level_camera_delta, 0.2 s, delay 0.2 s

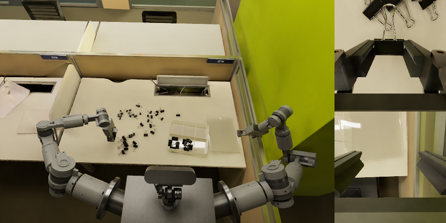R 506 1165 562, -2 97 24, 100 4 -7, 74. L -382 1351 638, -1 100 0, -10 0 -100, 40. Camera 1437, 1 84 54, 100 -1 0

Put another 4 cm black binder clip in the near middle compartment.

R500500500500500500500 L598486496503502495489
